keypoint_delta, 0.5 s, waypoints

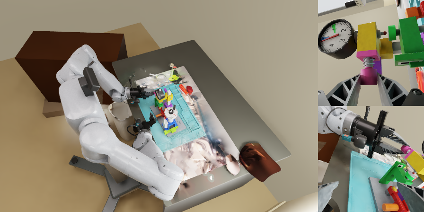R -88 1016 637, -3 31 95, 86 -48 19, 81. L -28 978 802, 97 -22 -10, 23 96 14, 21. Camera 1118, 0 82 57, 100 0 0

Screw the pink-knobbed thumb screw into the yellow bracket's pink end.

R500500500496502499504498501 L501500498497488499503512502
